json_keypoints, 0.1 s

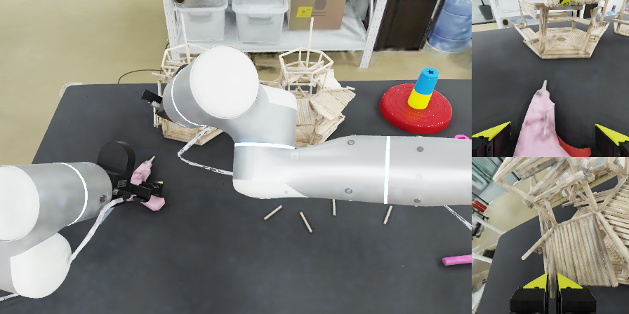R 740 212 113, 60 42 -68, -4 -84 -54, 7. L 627 265 16, 66 -25 -71, -35 -94 0, 84. Camera 94 41 690, 67 2 -74, 0 -100 -2
{"right": {"points": [668.3, 162.4, 195.2, 740.6, 223.7, 120.4, 739.5, 201.0, 105.7]}, "left": {"points": [547.4, 294.6, 101.3, 608.5, 216.0, 16.3, 645.0, 313.7, 16.2]}}

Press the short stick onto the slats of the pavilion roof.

{"right": {"points": [668.0, 163.5, 197.0, 740.6, 229.4, 125.2, 739.1, 197.5, 104.4]}, "left": {"points": [547.4, 294.5, 101.3, 608.3, 215.6, 16.3, 645.1, 314.0, 16.2]}}
